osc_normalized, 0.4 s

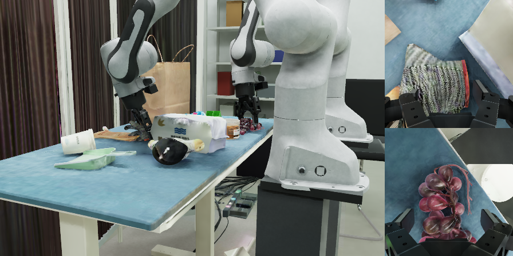R 282 -257 28, -18 14 -97, -78 58 23, 85. L 538 50 22, -25 -26 -93, -75 66 2, 62. Camera -151 1079 279, 44 -88 -19, -89 -45 0

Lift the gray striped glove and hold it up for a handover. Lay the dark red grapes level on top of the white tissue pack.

[-0.001, -0.001, -0.003, -0.001, 0.002, 0.013, 0.26, 0.000, 0.000, -0.003, 0.004, -0.002, 0.002, 0.75]
